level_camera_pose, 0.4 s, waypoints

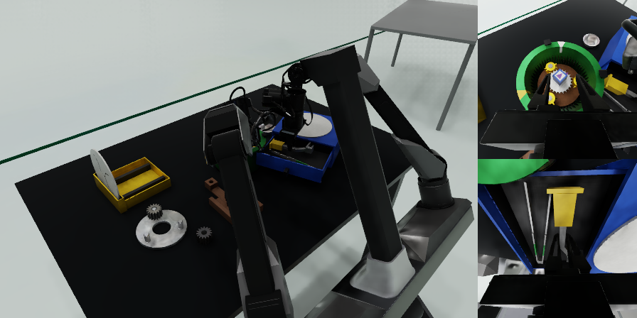R 169 612 911, 0 100 -1, 46 1 89, 10. L 2 569 918, -9 53 85, 100 2 9, 44. Camera 694, 0 59 81, 100 0 0
R542653478500600499546501589010 L500642480491553585600502509044

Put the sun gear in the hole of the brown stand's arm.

R541642477496600499544502590000 L500642480491552585600502509044
